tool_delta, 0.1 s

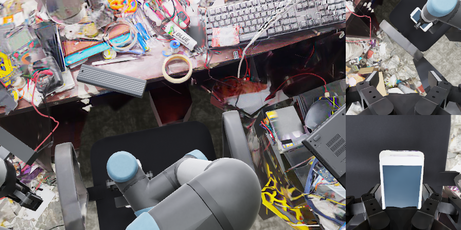R -125 1266 213, 0 100 1, -98 0 -21, 69. L -314 827 133, 0 100 2, 83 1 -56, 85. Camera 1157, 0 94 33, 100 0 0

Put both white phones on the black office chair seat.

R552522566500501500460 L500500500
